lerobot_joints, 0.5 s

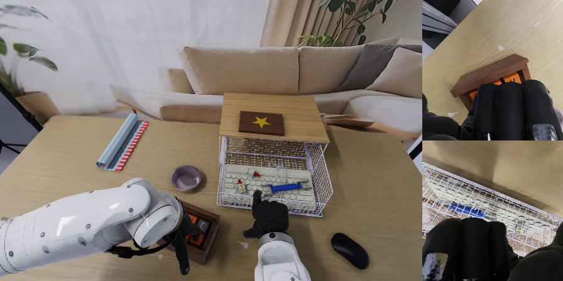R joints -100 -58 53 -112 -91 41 24, 402 -176 75, 36 17 -92, -89 35 -29, 98, tips -45 -84 211, -28 -215 210, -20 -127 106, -7 -125 94, 13 -116 90. L joints 42 -50 -13 -117 43 28 -71, 298 74 111, -56 2 -83, 82 -9 -56, 92, tips -61 96 206, -43 219 207, -19 130 105, -5 129 94, 12 123 88. Camera 93 -24 719, 70 1 -72, 1 -100 -1
{"right_j1.pos": -100.0, "right_j2.pos": -57.7, "right_j3.pos": 52.5, "right_j4.pos": -111.8, "right_j5.pos": -91.5, "right_j6.pos": 40.7, "right_j7.pos": 24.0, "right_grip.pos": 100, "right_thumb_x.pos": -44.9, "right_thumb_y.pos": -84.3, "right_thumb_z.pos": 211.2, "right_index_x.pos": -28.5, "right_index_y.pos": -215.0, "right_index_z.pos": 209.8, "right_middle_x.pos": -20.3, "right_middle_y.pos": -127.4, "right_middle_z.pos": 106.3, "right_ring_x.pos": -6.7, "right_ring_y.pos": -125.3, "right_ring_z.pos": 94.4, "right_little_x.pos": 13.5, "right_little_y.pos": -116.0, "right_little_z.pos": 89.8, "left_j1.pos": 42.2, "left_j2.pos": -50.0, "left_j3.pos": -13.3, "left_j4.pos": -116.9, "left_j5.pos": 42.7, "left_j6.pos": 28.2, "left_j7.pos": -70.6, "left_grip.pos": 100, "left_thumb_x.pos": -60.8, "left_thumb_y.pos": 96.1, "left_thumb_z.pos": 205.5, "left_index_x.pos": -42.7, "left_index_y.pos": 218.8, "left_index_z.pos": 206.6, "left_middle_x.pos": -19.2, "left_middle_y.pos": 130.0, "left_middle_z.pos": 105.5, "left_ring_x.pos": -4.6, "left_ring_y.pos": 128.6, "left_ring_z.pos": 94.2, "left_little_x.pos": 12.0, "left_little_y.pos": 122.7, "left_little_z.pos": 87.7}

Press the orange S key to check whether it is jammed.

{"right_j1.pos": -100.1, "right_j2.pos": -57.6, "right_j3.pos": 52.5, "right_j4.pos": -111.8, "right_j5.pos": -91.2, "right_j6.pos": 40.4, "right_j7.pos": 24.5, "right_grip.pos": 100, "right_thumb_x.pos": -45.0, "right_thumb_y.pos": -84.3, "right_thumb_z.pos": 211.2, "right_index_x.pos": -28.3, "right_index_y.pos": -214.9, "right_index_z.pos": 209.9, "right_middle_x.pos": -20.3, "right_middle_y.pos": -127.4, "right_middle_z.pos": 106.3, "right_ring_x.pos": -6.7, "right_ring_y.pos": -125.3, "right_ring_z.pos": 94.4, "right_little_x.pos": 13.5, "right_little_y.pos": -116.0, "right_little_z.pos": 89.8, "left_j1.pos": 42.2, "left_j2.pos": -45.3, "left_j3.pos": -15.7, "left_j4.pos": -116.7, "left_j5.pos": 39.9, "left_j6.pos": 23.8, "left_j7.pos": -67.7, "left_grip.pos": 100, "left_thumb_x.pos": -60.8, "left_thumb_y.pos": 96.1, "left_thumb_z.pos": 205.5, "left_index_x.pos": -43.1, "left_index_y.pos": 219.2, "left_index_z.pos": 206.4, "left_middle_x.pos": -19.2, "left_middle_y.pos": 130.0, "left_middle_z.pos": 105.5, "left_ring_x.pos": -4.6, "left_ring_y.pos": 128.6, "left_ring_z.pos": 94.2, "left_little_x.pos": 12.0, "left_little_y.pos": 122.7, "left_little_z.pos": 87.7}
